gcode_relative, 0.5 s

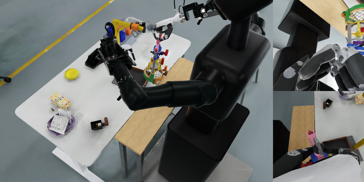R 393 -60 348, -6 71 -71, 100 5 -3, 19, tips -15 124 191, -16 171 200, -26 128 150, -48 134 143, -69 139 137. L 374 160 361, -59 -47 -66, 71 -70 -13, 37, tips 58 126 193, 60 186 202, 60 135 146, 80 139 136, 101 145 128. Camera -145 775 1143, 40 -48 -78, -77 -64 0

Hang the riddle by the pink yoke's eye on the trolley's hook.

T1 G91 G1 X17.5 Y16.0 Z-3.0 A0.2 B0.1 C-4.5 S0.0
T2 G91 G1 X0.0 Y0.0 Z0.0 A0.0 B0.0 C0.0 S40.6
